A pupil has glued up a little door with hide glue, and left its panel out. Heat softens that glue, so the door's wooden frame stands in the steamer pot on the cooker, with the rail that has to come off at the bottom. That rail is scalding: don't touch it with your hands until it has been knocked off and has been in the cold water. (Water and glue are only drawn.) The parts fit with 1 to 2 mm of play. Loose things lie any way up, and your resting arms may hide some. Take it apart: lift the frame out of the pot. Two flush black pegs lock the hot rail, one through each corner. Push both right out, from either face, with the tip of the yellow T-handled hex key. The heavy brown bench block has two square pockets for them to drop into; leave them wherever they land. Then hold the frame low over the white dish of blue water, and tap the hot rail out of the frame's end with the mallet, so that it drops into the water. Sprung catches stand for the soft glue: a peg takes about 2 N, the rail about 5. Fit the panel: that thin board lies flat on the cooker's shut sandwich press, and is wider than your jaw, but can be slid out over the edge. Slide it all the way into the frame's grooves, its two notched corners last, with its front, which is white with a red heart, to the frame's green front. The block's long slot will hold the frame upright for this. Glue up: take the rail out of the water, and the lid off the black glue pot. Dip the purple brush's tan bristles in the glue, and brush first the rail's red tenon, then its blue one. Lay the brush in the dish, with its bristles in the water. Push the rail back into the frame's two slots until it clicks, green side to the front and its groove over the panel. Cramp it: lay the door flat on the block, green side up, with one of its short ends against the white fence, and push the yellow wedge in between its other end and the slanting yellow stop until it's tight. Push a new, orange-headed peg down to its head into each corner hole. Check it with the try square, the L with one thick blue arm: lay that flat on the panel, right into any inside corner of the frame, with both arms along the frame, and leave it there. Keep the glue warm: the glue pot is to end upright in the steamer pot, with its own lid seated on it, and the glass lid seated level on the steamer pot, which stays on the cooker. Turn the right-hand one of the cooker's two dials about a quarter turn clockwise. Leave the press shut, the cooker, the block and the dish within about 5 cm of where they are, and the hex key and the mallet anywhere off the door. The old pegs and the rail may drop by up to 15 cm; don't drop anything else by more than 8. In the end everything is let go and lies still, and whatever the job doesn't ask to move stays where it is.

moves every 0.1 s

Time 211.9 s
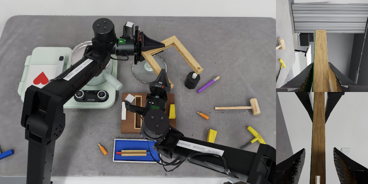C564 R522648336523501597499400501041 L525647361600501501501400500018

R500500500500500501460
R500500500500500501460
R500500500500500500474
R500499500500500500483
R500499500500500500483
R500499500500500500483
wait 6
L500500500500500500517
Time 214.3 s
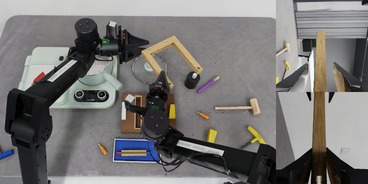C564 R521648336523501597499400502018 L511646362600503509503400498033

L477499501503492504500
L470500503504487507500
L474497503504489506500
R498504497497497494490 L472498505505489507500
R495507494494495488490 L468502503504487510500
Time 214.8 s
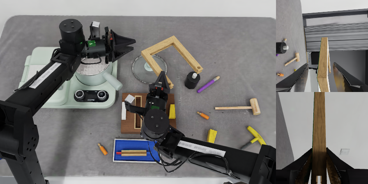C564 R521648335522502598496400503018 L499646363596512525514401494033

R495509495495495489490 L475500503503490508500
R495512495494494487490 L473500504504490509500
R494512493493493485490 L468504503503489512500
R495509494494495488490 L474501502503491509500
R495511494494495487490 L473502503503491511500
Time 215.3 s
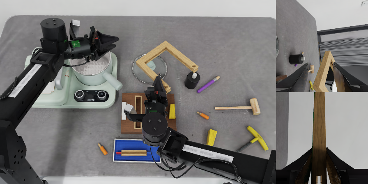C564 R519651332514507599477403510018 L486646365588524542530405493033

R495512493492494485490 L468506503502490514500
R496510495494495488490 L475503501502492511500
R496511495494495487490 L473501503503493512500
R495510493493494486490 L468503503502492515500
R496508494494495489490 L475502502501494512500
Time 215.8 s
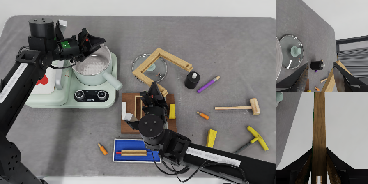C564 R517655329506515599457411517018 L472650367575540553549413497033

R496509495494495488490 L473503502501494513500
R495510494493493486490 L469506502501495516500
R496508494495495489490 L474504501501496513500
R496508494495495488490 L473505501500496514500
R495509493493494486490 L469508502499496516500
